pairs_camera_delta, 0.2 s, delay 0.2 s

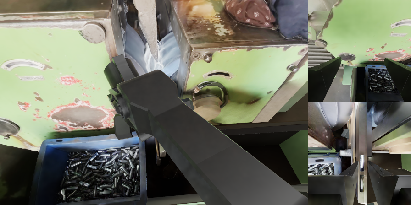R 14 56 454, 20 21 96, 96 -21 -16, 18. L -364 22 270, -5 -24 97, 100 -6 4, 86. Camera 640, 0 -61 -80

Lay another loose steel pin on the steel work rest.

R: position x=-2 y=-8 z=-11 grip=+11 | L: position x=+0 y=+0 z=+0 rotation rx=+0.1 ry=+0.0 rz=+0.0
